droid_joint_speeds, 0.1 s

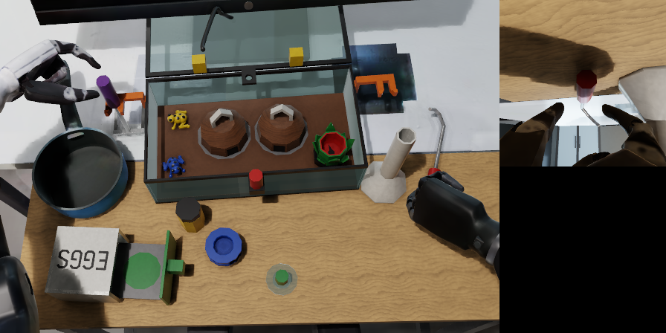R joints -37 -64 63 -6 -87 -1 -8, 458 -285 39, 73 -22 -65, 29 96 0, 38, tips 16 90 172, 17 143 187, 0 93 117, -19 97 120, -36 103 117. L joints -56 31 17 47 29 -7 -56, 606 248 186, 3 -87 -50, 100 3 0, 41, tips -4 89 165, -3 148 176, 10 97 112, 24 100 112, 41 104 109. Camera 148 -4 874, 40 2 -91, -2 -100 -4

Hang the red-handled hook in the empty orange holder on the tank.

[0.00, 0.00, 0.00, 0.00, 0.00, 0.00, 0.01, 0.55, 0.000, 0.000, 0.000, 0.000, 0.000, 0.000, 0.000, 0.000, 0.000, 0.000, 0.000, 0.000, 0.000, 0.000, 0.000, -0.02, 0.00, 0.01, 0.03, 0.00, -0.02, 0.01, 0.50, 0.000, 0.000, 0.000, 0.000, 0.000, 0.000, 0.000, 0.000, 0.000, 0.000, 0.000, 0.000, 0.000, 0.000, 0.000]
